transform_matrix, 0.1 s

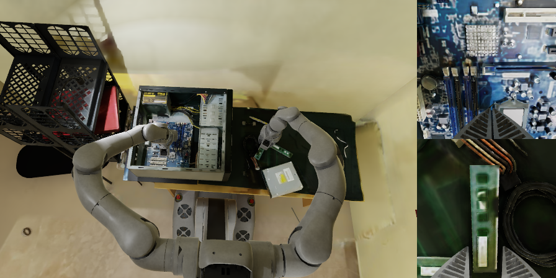R 548 -252 16, 1 0 -100, 46 89 1, 37. L 542 260 53, 31 -1 -95, 1 100 -1, 0. Camera 51 58 1377, 35 0 -94, 4 -100 2
right matrix: -0.887 0.462 0.007 0.548 0.462 0.887 0.004 -0.252 -0.004 0.007 -1.000 0.016; gripper: 0.037
left matrix: -0.951 0.009 0.308 0.542 0.007 1.000 -0.008 0.260 -0.308 -0.005 -0.951 0.053; gripper: 0.000

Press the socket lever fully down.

right matrix: -0.887 0.462 0.007 0.548 0.462 0.887 0.005 -0.252 -0.004 0.007 -1.000 0.016
left matrix: -0.952 0.010 0.306 0.539 0.007 1.000 -0.011 0.258 -0.306 -0.008 -0.952 0.046
